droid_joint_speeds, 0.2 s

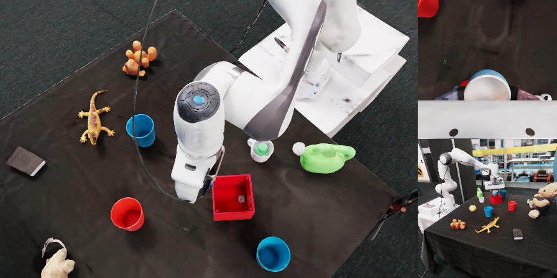R joints -17 7 28 -115 -3 123 -61, 567 105 163, 0 1 -100, -87 -49 -1, 59. Camera 739 318 851, -30 -33 -89, -74 67 0

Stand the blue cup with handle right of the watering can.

[0.13, -0.83, 0.04, -0.83, 0.49, 0.07, 0.61, 0.35]
